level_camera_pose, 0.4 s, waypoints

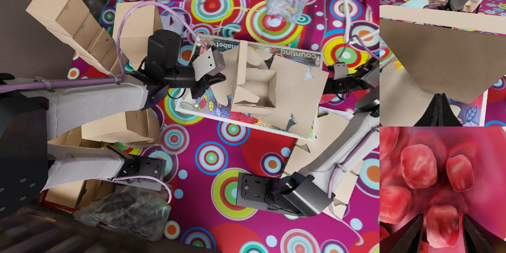R 573 734 328, 2 94 33, 100 -2 0, 43. L 58 426 230, 90 40 15, 17 -2 -98, 0. Camera 756, -7 98 20, 100 8 0
R643683332502594533600498500043 L515607307590540515517498402000

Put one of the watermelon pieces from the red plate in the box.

R643683332502594533600497500038
